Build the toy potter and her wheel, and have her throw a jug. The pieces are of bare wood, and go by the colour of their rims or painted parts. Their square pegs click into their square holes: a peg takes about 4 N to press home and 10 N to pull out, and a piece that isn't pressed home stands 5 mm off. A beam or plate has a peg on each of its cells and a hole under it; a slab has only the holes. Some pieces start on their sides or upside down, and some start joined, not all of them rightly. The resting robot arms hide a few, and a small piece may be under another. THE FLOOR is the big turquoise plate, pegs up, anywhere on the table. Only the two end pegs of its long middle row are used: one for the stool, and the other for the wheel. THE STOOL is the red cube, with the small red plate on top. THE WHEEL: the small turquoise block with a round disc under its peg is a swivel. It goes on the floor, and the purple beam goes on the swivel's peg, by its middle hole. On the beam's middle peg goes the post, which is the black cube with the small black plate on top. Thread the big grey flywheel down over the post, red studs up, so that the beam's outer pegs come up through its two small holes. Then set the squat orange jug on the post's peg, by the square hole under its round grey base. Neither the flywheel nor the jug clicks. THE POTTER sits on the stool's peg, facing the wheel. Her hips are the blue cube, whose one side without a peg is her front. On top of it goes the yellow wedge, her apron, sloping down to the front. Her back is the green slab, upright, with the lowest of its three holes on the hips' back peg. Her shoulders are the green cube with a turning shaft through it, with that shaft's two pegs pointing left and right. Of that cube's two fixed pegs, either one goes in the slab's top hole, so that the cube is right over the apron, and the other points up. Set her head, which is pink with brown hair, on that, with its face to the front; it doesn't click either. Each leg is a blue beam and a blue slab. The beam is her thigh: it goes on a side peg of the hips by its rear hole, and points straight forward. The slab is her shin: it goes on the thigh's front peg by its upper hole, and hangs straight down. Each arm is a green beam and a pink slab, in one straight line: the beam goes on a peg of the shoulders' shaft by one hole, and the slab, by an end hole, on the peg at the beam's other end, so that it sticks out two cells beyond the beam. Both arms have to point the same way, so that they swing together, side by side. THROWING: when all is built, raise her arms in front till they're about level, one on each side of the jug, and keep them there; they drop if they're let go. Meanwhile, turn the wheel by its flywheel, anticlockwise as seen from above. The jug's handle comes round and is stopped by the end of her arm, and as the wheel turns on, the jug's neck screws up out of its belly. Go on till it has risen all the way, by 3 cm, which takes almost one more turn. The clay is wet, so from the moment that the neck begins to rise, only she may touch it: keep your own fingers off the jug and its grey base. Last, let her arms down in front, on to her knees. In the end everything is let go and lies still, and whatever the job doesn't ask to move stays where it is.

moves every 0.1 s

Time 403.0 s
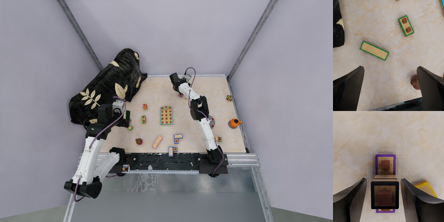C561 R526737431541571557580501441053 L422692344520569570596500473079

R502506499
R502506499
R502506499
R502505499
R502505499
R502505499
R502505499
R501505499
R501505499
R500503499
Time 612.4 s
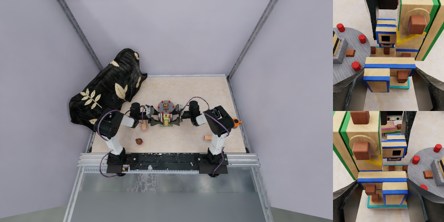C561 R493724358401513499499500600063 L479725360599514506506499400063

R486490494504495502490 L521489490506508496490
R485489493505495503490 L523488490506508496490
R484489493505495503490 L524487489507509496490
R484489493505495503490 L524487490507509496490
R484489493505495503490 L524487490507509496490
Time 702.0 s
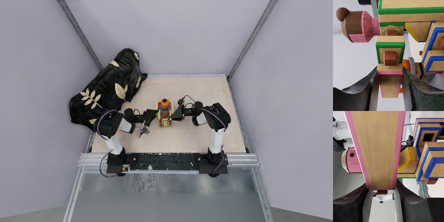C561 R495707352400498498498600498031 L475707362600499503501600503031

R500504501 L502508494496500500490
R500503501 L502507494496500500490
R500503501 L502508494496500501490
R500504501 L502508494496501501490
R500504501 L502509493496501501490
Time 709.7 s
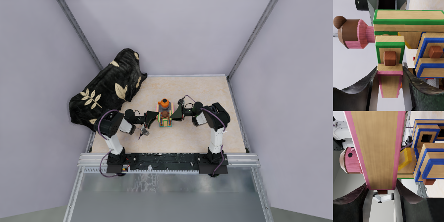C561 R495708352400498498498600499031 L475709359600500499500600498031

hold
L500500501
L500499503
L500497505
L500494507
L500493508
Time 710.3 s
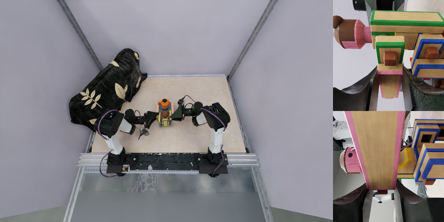C561 R495708352400498498498600499031 L476711359600501499499600495031

L499491508
L499490508504499499490
L499489507504499498490
L499489507504499498490
L499489507504499498490
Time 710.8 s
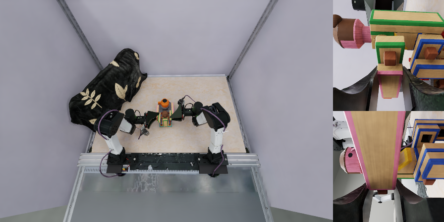C561 R495708352400498498498600499031 L476711359600501499499600494031

L499489507504499499490
L499490507504499499490
L499490507504499499490
L499489508505499498490
L499489508505499498490
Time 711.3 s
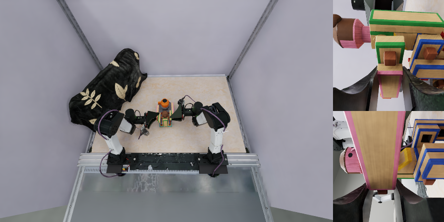C561 R495708352400498498498600499031 L476711359600501499499600494031

L499489507505499498490
L499489507505499499490
L499490507504499499490
L499490508504499499490
L499489508505499499490
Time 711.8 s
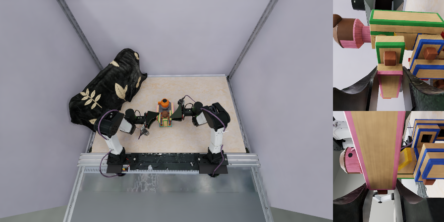C561 R495708352400498498498600499031 L476711359600501499499600493031

L499489508505499499490
L499489508505499498490
L499488508506499498490
L499488508506499498490
L499488507505499498490
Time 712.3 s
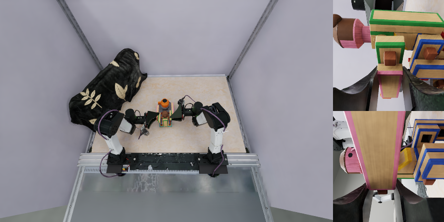C561 R495708352400498498498600499031 L476711359600501499499600493031

L499489507505499498490
L499489507505499499490
L499489507505499499490
L499490507505499499490
L499489507505499498490
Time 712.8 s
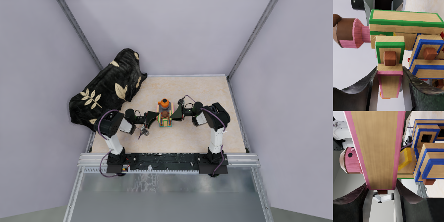C561 R495708352400498498498600499031 L476711359600501499498600493031

L499488508506499498490
L499488508506499498490
L499489508505499499490
L499489507505499499490
L499488508506498499490
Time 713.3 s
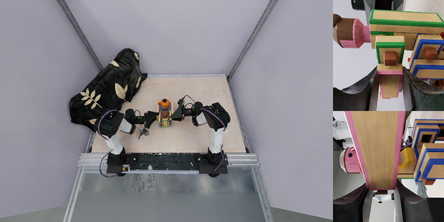C561 R495708352400498498498600499031 L476711359600501499498600493031

L499486509508497498490
L498484511511496498490
L498482512513495498490
L498482512512495498490
L498482512511495498490
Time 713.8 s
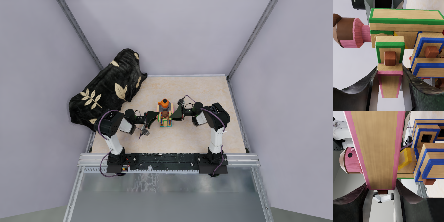C561 R495708352400498498498600499031 L476711359600501500499600496031

L498483511510496498490
L498483510510496498490
L498483509509496498490
L498483509509496498490
L498483509509497498490
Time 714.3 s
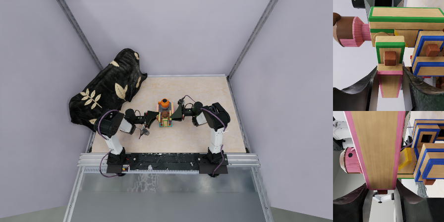C561 R495708352400498498498600499031 L475711360600502501499600497031

L498483509509497498490
L498484508509497498490
L498484508508497498490
L498484508508497498490
L498484508508497498490
L498484508508497498490
L498484508508497498490
L499485508508497498490
L499489507506498498490
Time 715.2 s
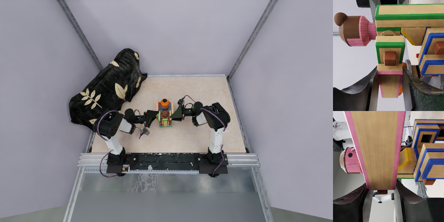C561 R495708352400498498498600499031 L475708360600500502500600502031

L500493505504499499490
L500497504
L500499503
L500499503
L500499503
L500499503
L500499503
L500499503
L500499503
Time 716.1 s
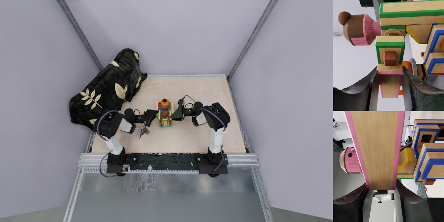C561 R495708352400498498498600499031 L475706361600499502501600505031

hold
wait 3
L500503500498500501490
L500504499
L500505499497500501490
L500504498497501501490
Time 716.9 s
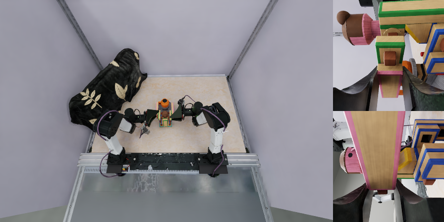C561 R495708352400498498498600499031 L476707361600500502500600504031

L500504498497501500490
L500503498
L500502498
L500502498
L500503498
L500503498
L500503498
L500503498
L500503498
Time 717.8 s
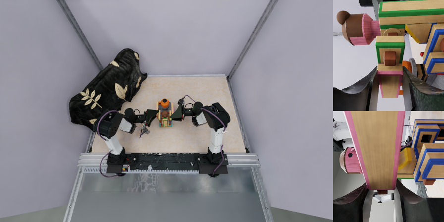C561 R495708352400498498498600499031 L476707361600500502500600504031

L500503498
L500504498
L500504498
L500504498
L500504498
L500504498
L500504498
L500504498
L500504498
L500504498
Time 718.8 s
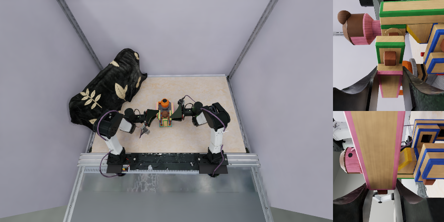C561 R495708352400498498498600499031 L476706361600499502501600504031

L500504498
L500504498
L500504498
L500502499
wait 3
R500501500 L500501499
R500501500499501500490
R499502501 L500502499499500501490
R499502501 L500502498
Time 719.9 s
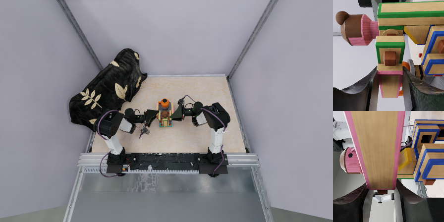C561 R495708353400498498498600499031 L476707361600500501500600503031

R499502501 L501502498
R498501500499501499490 L501502498
R497500500 L503501498
R496500500 L503501499
R495499499 L503501500
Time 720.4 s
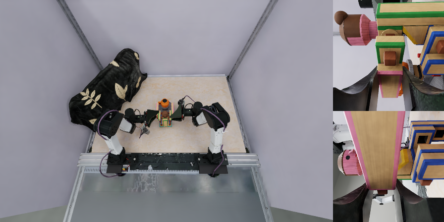C561 R495709353400498499498600497031 L476708361600500501500600502031

R494498498501501500490 L504501500500498501490
R494497498 L504501500
R495497498 L504501500
R495497498 L504500500
R495497498 L504500499
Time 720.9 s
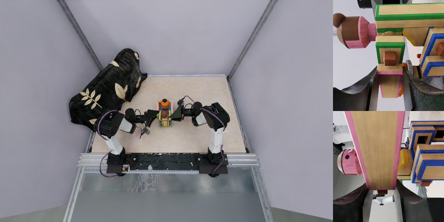C561 R494709353400499499499600497031 L476708361600500502500600501031

R493498498503500500490 L506499498
R491499498504499499490 L506499498501499500490
R490497498505498499490 L507498497
R488496498506498499490 L508498496502500500490
R488494497505498499490 L509498495
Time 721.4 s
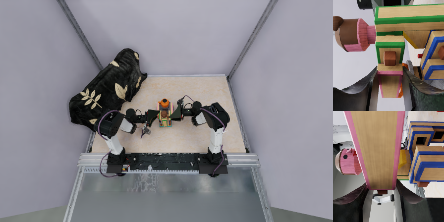C561 R493709353400500498500600499031 L477708361600500503500600502031

R488494497505498500490 L509498495
R489493498504499500490 L507498495
R489493498504499500490 L507498494
R490493498504499500490 L508498494
R490493497503499500490 L508498494
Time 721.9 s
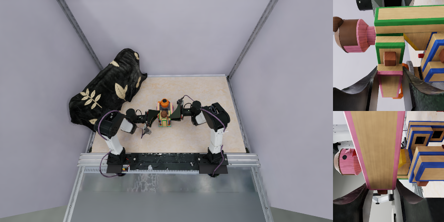C561 R493710353400500498500600501031 L477708361600500504500600502031

R490493497503499501490 L507498494
R490493497503499501490 L508498494
R490493497503499501490 L508498494
R490493497503499501490 L508498494
R491494498 L506499494
R492494498 L505499495
R495496498501499500490 L503499496501501500490
R497498499 L501500497
R498498499 L500499497
R499498499500500500490 L499500497
R499497498501499501490 L499499496
R498496498 L500499495501502500490
R498494497503499501490 L499499495
R498493497504499502490 L500499495
R499491496505498502490 L500499495
R499490496506498503490 L500499495
R499489495506497503490 L499499496
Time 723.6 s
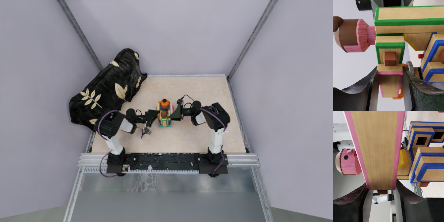C561 R493709353400500498499600503031 L478708361600500503500600502031

R499488495507497503490 L499499496
R497489494506497502490 L500499495
R496490494505497502490 L501499495
R492493497503499501490 L503499494501503500490
R489494498501501500490 L505498493501503500490
R488495499 L505498493501503500490
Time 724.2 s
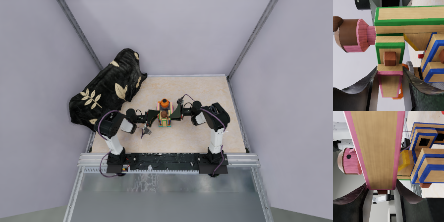C561 R493708353400499498499600505031 L478708361600500503500600502031

R486495499500502499490 L507498492501504500490
R483496499 L508498491501505500490
R480496499499503498490 L510497491501505500490
R480496499500503498490 L510497490501505500490
R478496498500503498490 L511497490501506500490
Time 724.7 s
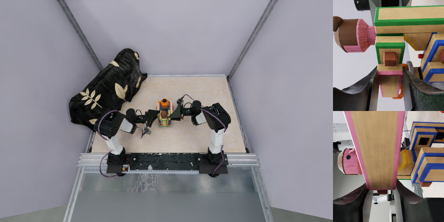C561 R493708353400500498500600503031 L477708361600500503500600502031

R476496497 L513497489501506500490
R476496497 L513497489501506500490
R476496497 L513497489501507500490
R477496498 L513497489501507500490
R478496498 L514497488501507500490
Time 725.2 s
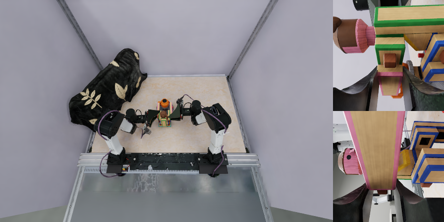C561 R492708353400501498501600503031 L477708362600500504500600502031

R478497498 L514496488501507500490
R479497499 L514496488501507500490
R480497500 L514497488501507500490
R481497500501503500490 L514497487501507500490
R481497501501503500490 L514497487501507500490
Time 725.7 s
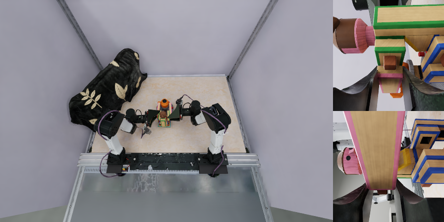C561 R491708352400501497501600503031 L477708362600500504500600502031

R482497501501503500490 L514497487501507500490
R482496502501503500490 L514497487502507500490
R483496502501504500490 L514497487501507500490
R483496502501504500490 L514497487501508500490
R485497502501503500490 L513497488501507500490
R486497502501503500490 L511497489501506500490
R490498502 L508498492501505500490
R493498501500502500490 L505498494501503500490
R493498501 L505499494501503500490
R496499500 L503499495
R499499500500504500490 L502499496500501500490
R501500499500506500490 L500500497
R502500498500509500490 L500500497
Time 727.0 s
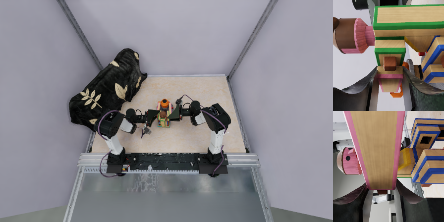C561 R491708352400501498501600504031 L477708362600500505500600502031

R504500497499511499490 L500500498
R504500497499509499490 L500500498
R502499497499506499490 L500500498
R501496499501503500490 L500500498
R501495498 L500500498
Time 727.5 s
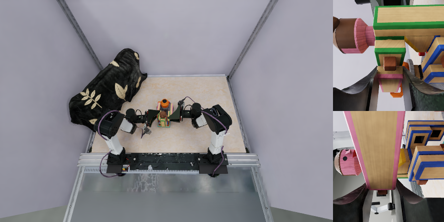C561 R492709352400502507502600501031 L477708362600500504500600502031

R501495496 L500500498
R501495495 L500500498
R501494495 L500500498
R501495495 L500500498
R501495495 L500500498
R501495495 L500500498
R501494494 L500500498
R501494495 L500500498
R501495495 L501500498
R501496496 L501500498
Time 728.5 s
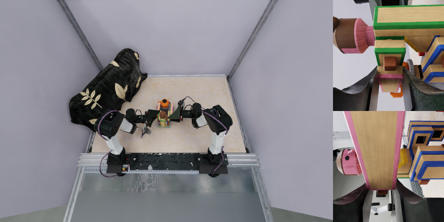C561 R492709352400502508502600501031 L477708362600500504500600502031

R501497496 L501500498
R501498496
R501497496
R501497496
R500497496
R500498496
R501497496
R501497496
R501497496
R501497496
R501498496
R500498496
R500498498
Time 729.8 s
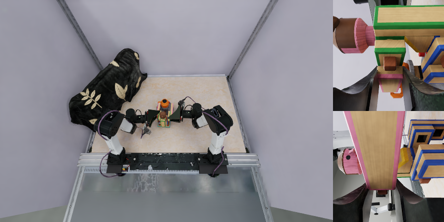C561 R492708351400502508502600502031 L477708361600500504500600502031

R500499498
R500499498
R500499498
R500498497502499501490
R500498497
R500497497503499501490
R499497497503499501490
R499497497503499501490
R499497498503499501490
R499497498503499501490
R499497498503499501490
R499497498503499501490
R499497498503499501490
R499497498
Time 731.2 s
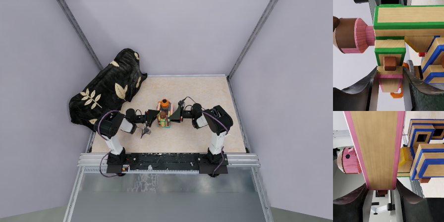C561 R492708351400502508502600502031 L477708361600500504500600502031

R500497498
R500498498
hold
hold
hold
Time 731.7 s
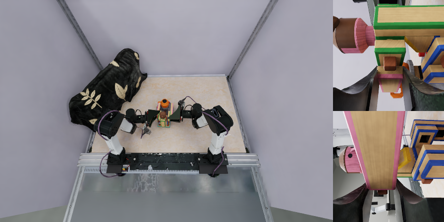C561 R492708351400501507501600504031 L477708361600500504500600502031

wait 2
R500501499498499500490
hold
R499502500
R498502500 L499500500
R498502500498500499490
R496502501
R495502502497502499490
R495502502497502499490 L498500500
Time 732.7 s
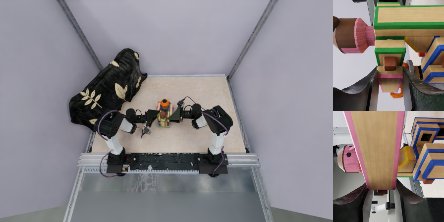C561 R491708350400501506501600505031 L477708361600500504500600502031

R495502503498503499490
R495502503498503499490
R495502503498502499490
R494502503498502499490 L501499498
R494501503498502500490 L502499496
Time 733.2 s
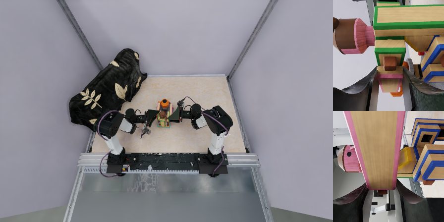C561 R491708350400501507501600505031 L477708361600500504500600502031

R491500504 L505499493501502500490
R489499504499503500490 L508498491501503500490
R489499505499503500490 L509498491501504500490
R487499506499504500490 L511498489501505500490
R485498506499504500490 L513498487501506500490
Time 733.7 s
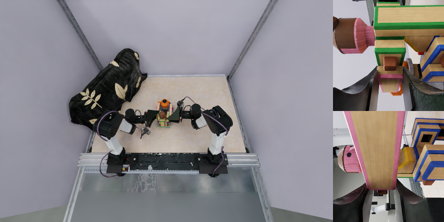C561 R490708350400501507501600505031 L476708361600501505499600501031

R483497507500504501490 L514498485501506500490
R482497507500504501490 L515498484501507499490
R481496507500505501490 L517497483502508499490
R482496508500505501490 L517497484502508499490
R482496508500505501490 L517497484502508499490
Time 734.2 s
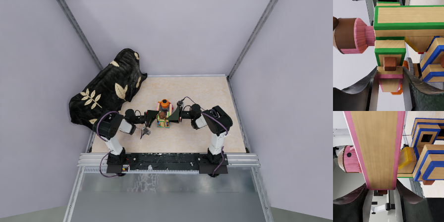C561 R490708350400501507501600505031 L476708361600501505499600501031

R482496508500505501490 L517497484502508499490
R482496508500505501490 L517497484502508499490
R482496508500505501490 L517497483502508499490
R483496508500504501490 L517497483502509499490
R483497507500504501490 L518497483502509499490
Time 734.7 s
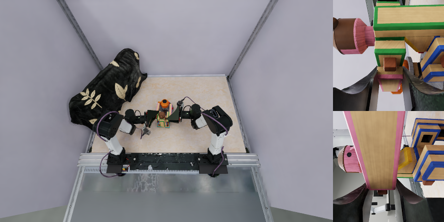C561 R490708350400501507501600505031 L476708361600501506499600501031

R483496508500504501490 L518497483502509499490
R483496508500504501490 L518497483502509499490
R483496508500504501490 L518497483502509499490
R483496508500504501490 L518497483502509499490
R486497507500504501490 L515497485502508499490
R488497506500503501490 L513498486501507499490
R492498504500502500490 L508498491501505500490
R496499502500501500490 L504499495501502500490
R498499502 L502499495
R500500502 L500500495
R500501503499502500490 L501500494500503500490
R500501505499503499490 L501499493500504500490
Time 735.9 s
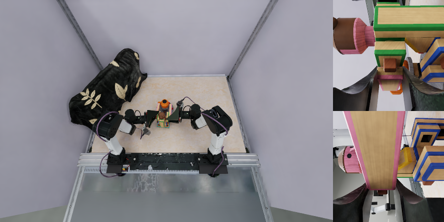C561 R490708349400501507501600505031 L476708361600501506499600501031

R501502506499504499490 L501500493500504500490
R501502508498505499490 L501500495
R501504509498505499490 L501500496
R502505511497506498490 L501500496
R502506512497506498490 L501500496
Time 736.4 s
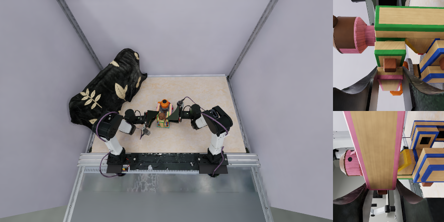C561 R490708350400501509502600505031 L476708360600501504499600501031

R503507513496507498490 L501500496
R502506512496506498490 L502500496
R501506513496507498490 L502500495
R496504510497506499490 L505500493500503499490
R492502508497505500490 L507499491500504499490
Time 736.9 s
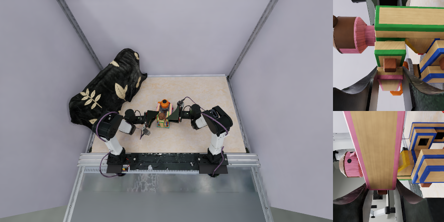C561 R490708351400501510502600505031 L476708360600501504499600501031

R493502508497505500490 L507499491501504499490
R490500508497505500490 L509499490501505499490
R488499507497505500490 L510499489501505499490
R485498506497505501490 L512499488500506499490
R484497506497505501490 L513499487500506499490
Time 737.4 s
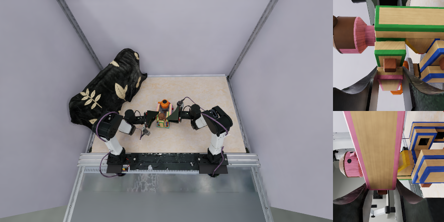C561 R489708350400501509502600505031 L476708359600501504499600502031

R482496505498505501490 L514499486500507499490
R480495505498505501490 L516498485500507499490
R480495506498505501490 L516498485500507499490
R481495507499506501490 L516498485500507499490
R483494510499507502490 L516498486501507499490
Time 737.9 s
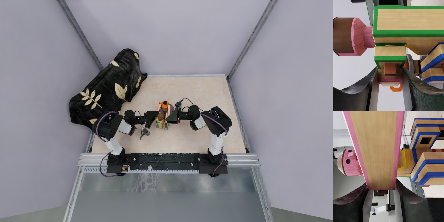C561 R487708348400502507502600504031 L475708359600501504499600501031

R486494512499507502490 L516498486501507499490
R487495514499508502490 L516498486501507499490
R488494514499508502490 L516498486501507499490
R488494514499508502490 L516498486501507499490
R488495514499508502490 L516498486501507499490
R488495514499508502490 L516498486501507499490
R488494514499508502490 L516498486501507499490
R488495514499508502490 L516498486500507499490
R489495513499507501490 L515498487500507499490
R490495512499506501490 L513499488500506499490
R493497508499505501490 L509499491500504500490
R495498505499503501490 L505499494500503500490
R498497505500508501490 L503499496500502500490
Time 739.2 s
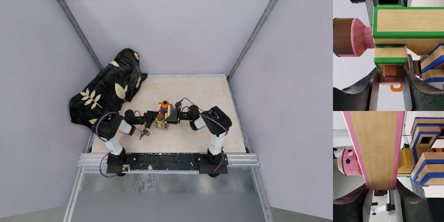C561 R487708347400501507502600504031 L475708359600501504499600501031

R500497506500512501490 L500500498500501500490
R501497504500516501490 L500500498
R502498502499517502490
R502498503499515502490
R502498504498511501490
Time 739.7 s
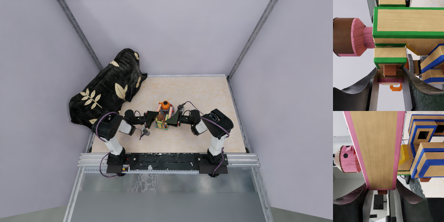C561 R487709345402502519503600504031 L475708359600501504499600501031

R501497504498507501490
R500497503498504501490
R500499502498502501490
R500500502
R500500503
